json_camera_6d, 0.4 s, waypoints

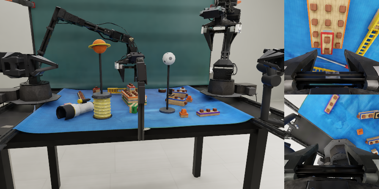R 325 -195 834, -1 98 22, -75 -15 64, 56. L -71 -80 1071, -3 98 21, -93 5 -37, 55. Camera 274, 0 -98 -22
{"right": {"position": [0.325, -0.195, 0.834], "rotation": [-0.658, 0.157, -0.736, -0.753, -0.149, 0.641], "gripper": 0.056}, "left": {"position": [-0.071, -0.080, 1.071], "rotation": [0.371, 0.206, -0.905, -0.928, 0.050, -0.369], "gripper": 0.055}}

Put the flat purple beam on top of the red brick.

{"right": {"position": [0.318, -0.042, 0.820], "rotation": [-0.916, 0.080, -0.394, -0.402, -0.199, 0.894], "gripper": 0.056}, "left": {"position": [-0.162, -0.172, 0.973], "rotation": [0.696, 0.158, -0.701, -0.718, 0.144, -0.680], "gripper": 0.056}}
